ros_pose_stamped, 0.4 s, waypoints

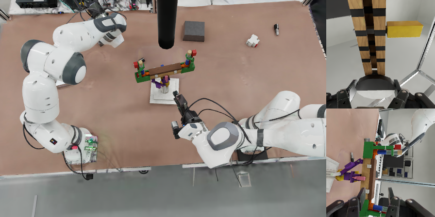R 115 -64 386, 90 36 -25, 21 14 97, 44. L 751 407 431, 71 50 50, -58 81 1, 68. Camera -177 11 1164, 29 -1 -96, -6 -100 0
right_pose: {position: {x: 0.1148, y: -0.0639, z: 0.3858}, orientation: {x: 0.426, y: 0.666, z: 0.498, w: 0.356}}
right_gripper: {position: 0.0438}
left_pose: {position: {x: 0.7506, y: 0.4067, z: 0.4315}, orientation: {x: -0.150, y: 0.477, z: 0.267, w: 0.824}}
left_gripper: {position: 0.0679}

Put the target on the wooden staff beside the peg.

right_gripper: {position: 0.0440}
left_pose: {position: {x: 0.7509, y: 0.4066, z: 0.4205}, orientation: {x: -0.150, y: 0.479, z: 0.268, w: 0.823}}
left_gripper: {position: 0.0280}
